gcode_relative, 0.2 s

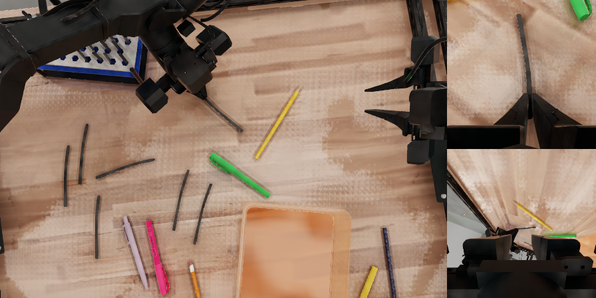R 124 -268 117, 24 75 -61, -94 3 -34, 30. L 195 13 19, -47 -36 -81, -58 81 -2, 3. Camera 5 -8 699, 11 -1 -99, -11 -99 0

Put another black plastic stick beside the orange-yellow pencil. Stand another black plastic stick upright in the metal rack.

T2 G91 G1 X-5.6 Y17.6 Z39.0 A1.9 B-13.2 C-6.1 S0.0
